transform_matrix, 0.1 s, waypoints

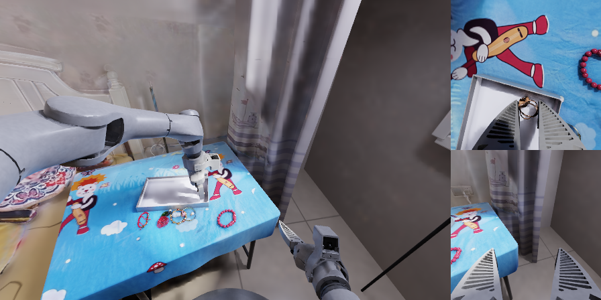R 391 -227 105, 88 -12 -47, -13 -99 0, 119. L 599 135 31, 8 -2 -100, -94 -32 -7, 38. Base. Camera 49 27 670, 81 0 -59, 0 -100 0
right matrix: 0.462 -0.134 0.877 0.391 -0.060 -0.991 -0.120 -0.227 0.885 0.003 -0.466 0.105; gripper: 0.119
left matrix: 0.319 -0.944 0.083 0.599 -0.947 -0.322 -0.017 0.135 0.043 -0.073 -0.996 0.031; gripper: 0.038
base: 0.000 0.000 0.000

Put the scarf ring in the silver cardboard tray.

right matrix: 0.472 -0.137 0.871 0.391 -0.066 -0.991 -0.120 -0.227 0.879 -0.001 -0.476 0.105
left matrix: 0.321 -0.942 0.092 0.599 -0.946 -0.324 -0.016 0.134 0.045 -0.081 -0.996 0.029; gripper: 0.000
base: 0.000 0.000 0.001
